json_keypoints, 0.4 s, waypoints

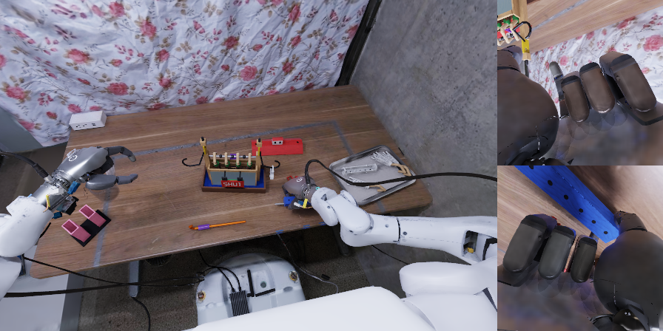R 417 -189 37, -2 0 -100, -99 15 2, 26, tips -45 -138 236, -46 -177 241, -20 -140 138, -1 -141 133, 16 -150 128. L 477 287 305, 23 -45 -86, 97 9 22, 39, tips -87 138 213, -87 190 218, -43 153 124, -25 150 119, -9 162 112. Camera 41 38 878, 56 -10 -83, -18 -98 0
{"right": {"points": [419.8, -188.4, 156.6, 439.9, -192.2, 36.2, 394.7, -185.1, 37.1], "thumb": [-44.8, -138.1, 235.7], "index": [-45.9, -177.1, 240.8], "middle": [-19.6, -139.8, 138.1], "ring": [-0.9, -141.5, 132.6], "little": [15.9, -149.6, 128.3]}, "left": {"points": [448.9, 340.5, 408.6, 505.5, 289.4, 311.4, 448.5, 284.3, 298.6], "thumb": [-87.3, 137.7, 213.5], "index": [-86.8, 189.9, 218.4], "middle": [-43.0, 152.8, 124.5], "ring": [-25.1, 150.2, 118.7], "little": [-8.7, 161.9, 111.6]}}

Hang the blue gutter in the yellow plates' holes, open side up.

{"right": {"points": [419.8, -205.7, 246.5, 436.3, -178.6, 130.4, 416.5, -175.3, 130.0], "middle": [-19.6, -139.9, 138.0], "ring": [-0.8, -141.4, 132.8]}, "left": {"points": [459.2, 316.8, 402.1, 499.7, 234.7, 317.9, 434.5, 236.5, 310.3], "thumb": [-88.4, 135.5, 213.7], "index": [-88.0, 192.3, 218.6]}}
